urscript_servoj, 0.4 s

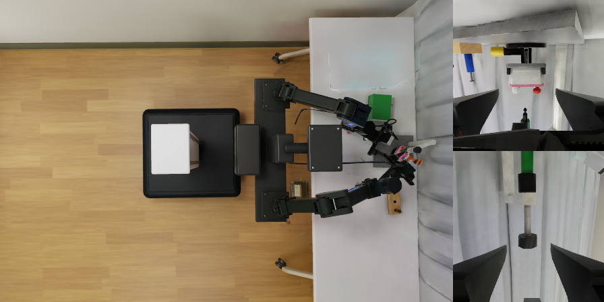R joints 14 115 67 36 -29 -4, 515 -26 282, 71 68 -18, -69 72 1, 56. L joints -22 151 66 78 8 1, 524 22 80, 87 -48 -12, 48 88 1, 84. Camera -266 -50 1983, 2 2 -100, 100 1 2
servoj([0.2417, 2.0028, 1.1641, 0.6353, -0.5129, -0.0656]) # right
rq_move(87) # right
servoj([-0.3883, 2.6411, 1.1440, 1.3667, 0.1414, 0.0167]) # left
rq_move(1) # left

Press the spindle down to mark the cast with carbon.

servoj([0.2428, 1.9979, 1.1712, 0.6392, -0.5061, -0.0602]) # right
servoj([-0.4009, 2.7083, 1.2263, 1.3384, 0.1318, 0.0097]) # left
rq_move(0) # left
